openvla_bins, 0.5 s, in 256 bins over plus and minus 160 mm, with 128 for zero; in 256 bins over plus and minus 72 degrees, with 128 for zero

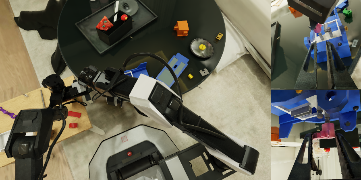R -71 -63 718, 13 -32 94, -98 -19 7, 30. L -148 -30 708, 92 -33 24, 31 95 8, 15. Camera 742, 0 -34 -94

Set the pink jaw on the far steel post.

128 128 128 128 128 128 46 128 128 128 128 128 128 36
